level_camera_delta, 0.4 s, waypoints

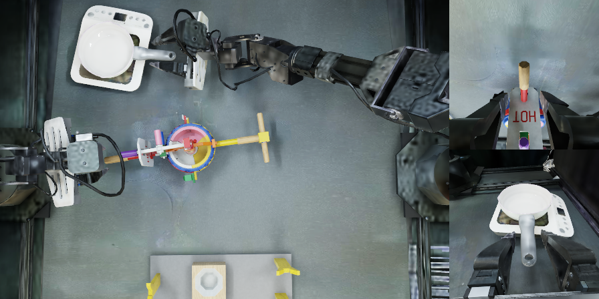R -142 788 253, -96 29 8, 8 -1 100, 38. L -237 741 29, 49 87 8, -15 0 99, 35. Camera 849, 0 100 7, 100 0 0

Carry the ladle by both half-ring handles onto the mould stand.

R512482499500500500502 L500500500500500500499
